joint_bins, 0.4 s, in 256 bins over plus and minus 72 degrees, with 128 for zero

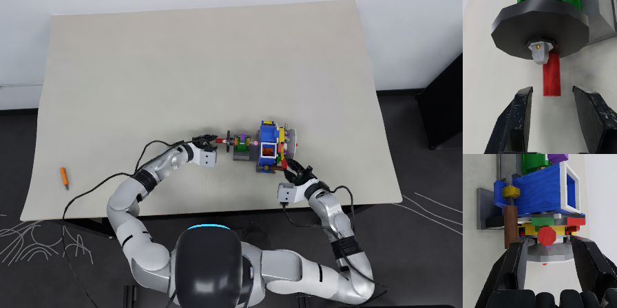R joints 21 -67 -10 -27 -7 -8 29, 278 -195 135, 76 45 -47, 55 -6 83, 36. L joints -60 44 -75 22 -12 -7 -19, 384 16 59, 49 -68 -55, -71 6 -70, 33. Camera -10 -36 1051, 34 0 -94, -1 -100 -1

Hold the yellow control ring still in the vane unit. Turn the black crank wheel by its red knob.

122 129 135 130 126 130 127 114 128 123 128 136 129 125 128 106
